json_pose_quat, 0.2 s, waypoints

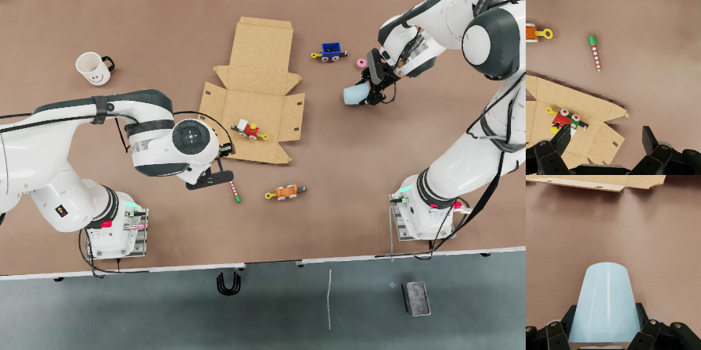R 396 -369 36, -3 50 -86, 100 4 -1, 74. L 108 165 220, 26 5 -96, -16 99 1, 89. Camera -255 16 1139, 31 0 -95, -6 -100 -1
{"right": {"position": [0.396, -0.369, 0.036], "rotation": [0.192, -0.671, -0.694, -0.177], "gripper": 0.074}, "left": {"position": [0.108, 0.165, 0.220], "rotation": [0.132, -0.078, 0.988, 0.015], "gripper": 0.089}}

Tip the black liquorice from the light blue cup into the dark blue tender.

{"right": {"position": [0.404, -0.365, 0.027], "rotation": [0.195, -0.674, -0.688, -0.186], "gripper": 0.035}, "left": {"rotation": [0.131, -0.078, 0.988, 0.015]}}
